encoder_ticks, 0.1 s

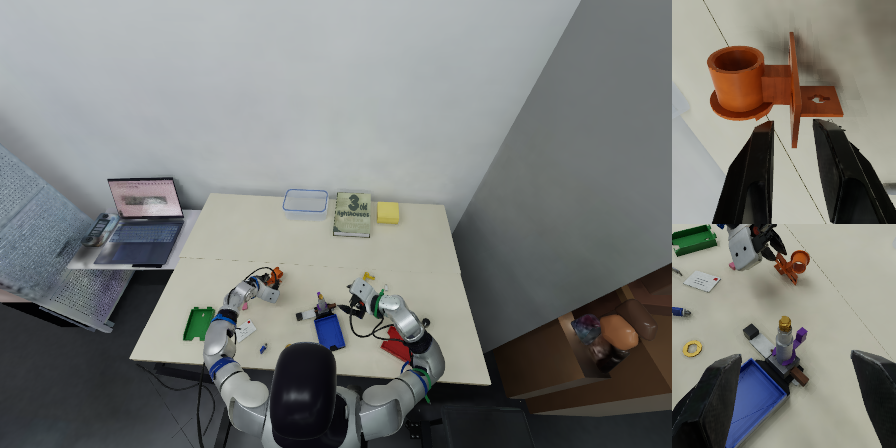R joints -50 -56 3 -26 57 70 37, 300 -66 217, 38 78 -50, 90 -43 1, 60. L joints -62 55 -54 44 29 -22 -34, 432 233 60, 63 -14 -77, -64 46 -61, 19. Camera -48 -63 1021, 62 3 -79, 2 -100 -2
1483,1416,2083,1750,2695,2845,2468,60,1338,2677,1430,2545,2377,1795,1666,19

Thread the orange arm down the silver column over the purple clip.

1483,1416,2083,1750,2695,2845,2468,60,1327,2657,1422,2585,2386,1776,1677,19
